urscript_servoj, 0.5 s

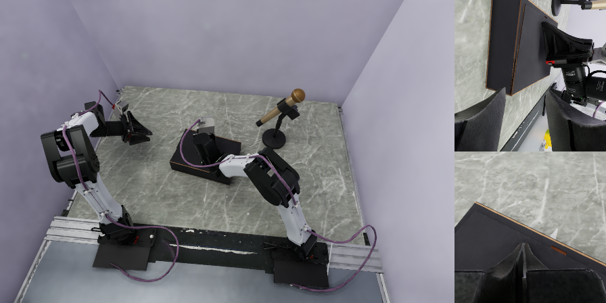R joints 53 123 72 30 34 13, 410 85 84, 92 28 -28, 28 -96 -1, 0. L joints 22 106 71 -48 65 -2, 359 295 137, 44 -80 -41, 5 -43 90, 43. Camera -173 -46 924, 53 2 -85, 8 -100 2
servoj([0.9164, 2.1491, 1.2501, 0.5203, 0.5943, 0.2194]) # right
rq_move(255) # right
servoj([0.3916, 1.8581, 1.2469, -0.8294, 1.1354, -0.0289]) # left
rq_move(130) # left

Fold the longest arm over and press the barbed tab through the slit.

servoj([0.9299, 2.0569, 1.2753, 0.3594, 0.6011, 0.2310]) # right
rq_move(214) # right
rq_move(128) # left
